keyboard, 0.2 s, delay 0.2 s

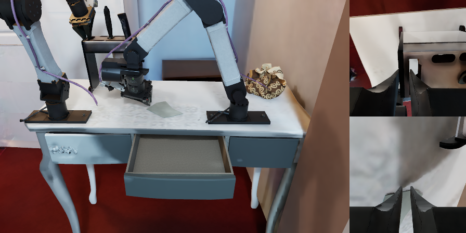R -103 471 902, -6 82 57, 24 -54 80, 13. L -339 277 1066, 13 91 40, 99 -9 -13, 16. Camera 489, 0 51 86, 100 0 0

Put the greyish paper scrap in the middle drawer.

R> d14 r2 w1 k5 q1 l2 z73 L> a1 x16
